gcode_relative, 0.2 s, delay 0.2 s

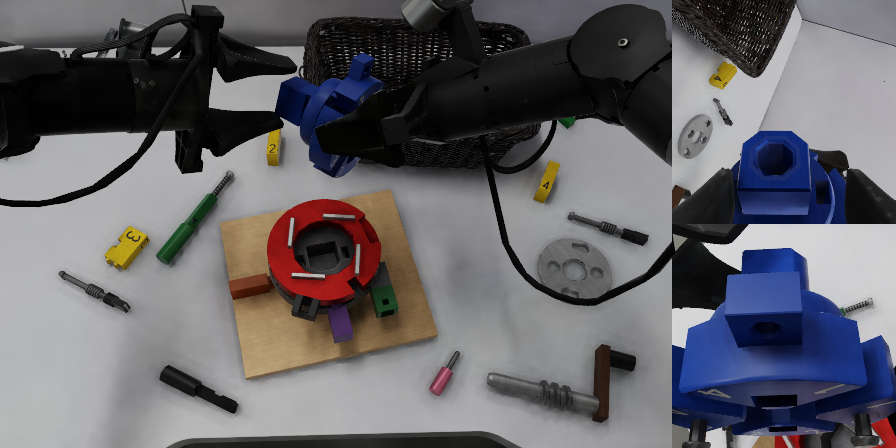R 344 -18 258, 20 82 -54, 72 -50 -49, 93. L 371 58 266, 37 -85 -38, 38 -24 89, 46. Camera -9 9 698, 50 -1 -87, -1 -100 1

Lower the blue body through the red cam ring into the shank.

T1 G91 G1 X0.0 Y0.1 Z0.4 A0.0 B0.0 C0.0 S52.8
T2 G91 G1 X-19.1 Y19.5 Z0.2 A2.5 B-2.2 C1.7 S46.9
